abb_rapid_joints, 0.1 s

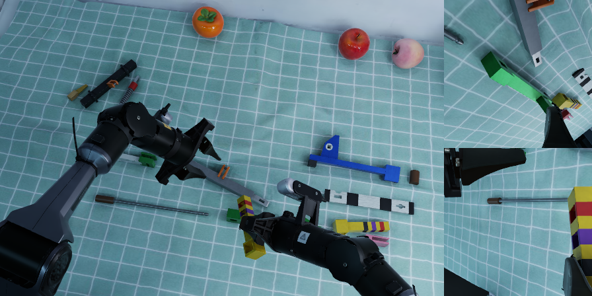R joints 40 76 -49 40 29 14, 227 -16 196, 29 66 -69, 5 -73 -68, 18. L joints -13 100 -77 -39 62 -47, 343 86 167, 8 -58 -81, 71 -54 45, 39. Camera -5 3 1022, 41 6 -91, 15 -99 0
T_ROB_R: MoveAbsJ [39.8,75.8,-48.8,40.4,28.8,13.5], vmax, fine, tool0;
T_ROB_R: g_MoveTo 18.2;
T_ROB_L: MoveAbsJ [-12.9,99.5,-76.7,-39.3,61.5,-46.9], vmax, fine, tool0;
T_ROB_L: g_MoveTo 39.5;

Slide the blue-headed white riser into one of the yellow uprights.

T_ROB_R: g_MoveTo 0.0;
T_ROB_L: MoveAbsJ [-8.2,107.9,-84.6,-29.8,63.8,-64.1], vmax, fine, tool0;
T_ROB_L: g_MoveTo 39.9;
